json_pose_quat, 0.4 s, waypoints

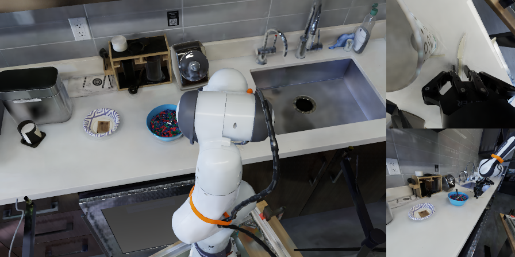R 360 -247 12, 1 1 -100, -56 83 0, 33. Camera -343 236 1197, 54 -27 -80, -45 -90 0
{"arm": {"position": [0.360, -0.247, 0.012], "rotation": [0.004, -0.294, 0.956, 0.003], "gripper": 0.033}}

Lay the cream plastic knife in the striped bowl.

{"arm": {"position": [0.357, -0.247, 0.010], "rotation": [-0.002, -0.294, 0.956, 0.003], "gripper": 0.000}}
